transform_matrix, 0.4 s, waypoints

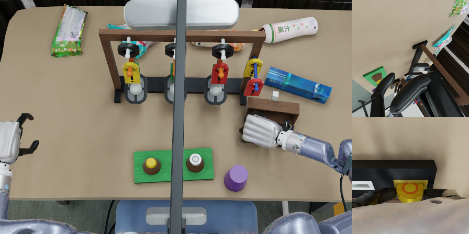R 394 -236 39, 35 -7 -94, 14 99 -2, 39, tips -12 90 134, -25 117 151, -27 73 96, -43 81 86, -57 79 69. L 330 389 176, 50 -63 -59, 83 16 54, 56, tips 24 79 133, 44 124 147, 37 72 86, 53 78 76, 67 77 62. Camera -72 0 1278, 38 0 -93, 1 -100 0
right matrix: -0.927 0.143 0.346 0.394 0.127 0.990 -0.067 -0.236 -0.352 -0.018 -0.936 0.039; gripper: 0.039; thumb: -0.012 0.090 0.134; index: -0.025 0.117 0.151; middle: -0.027 0.073 0.096; ring: -0.043 0.081 0.086; little: -0.057 0.079 0.069
left matrix: 0.245 0.830 0.501 0.330 0.761 0.156 -0.630 0.389 -0.601 0.535 -0.593 0.176; gripper: 0.056; thumb: 0.024 0.079 0.133; index: 0.044 0.124 0.147; middle: 0.037 0.072 0.086; ring: 0.053 0.078 0.076; little: 0.067 0.077 0.062

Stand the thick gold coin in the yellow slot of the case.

right matrix: -0.930 0.141 0.339 0.394 0.125 0.990 -0.068 -0.236 -0.345 -0.021 -0.938 0.039; gripper: 0.058; thumb: -0.012 0.089 0.134; index: -0.025 0.118 0.152
left matrix: 0.244 0.830 0.502 0.330 0.760 0.157 -0.630 0.389 -0.602 0.535 -0.593 0.175; gripper: 0.057
